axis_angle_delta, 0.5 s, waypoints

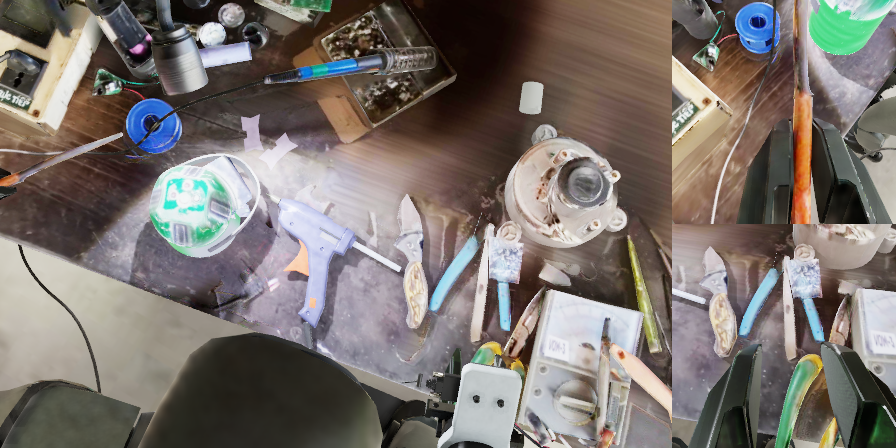R 172 -127 86, 77 17 -61, 21 -98 0, 31. L 152 347 120, 43 -54 -73, -76 -65 3, 9. Camera 111 -7 1017, 14 6 -99, 39 -92 0

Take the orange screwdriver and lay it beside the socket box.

right position: -0.8 -0.3 -1.2; rotation: 0.02 0.11 -0.99 6.8; gripper: 3.2
left position: -0.8 1.3 -2.9; rotation: 0.64 0.44 0.63 6.2; gripper: 0.0
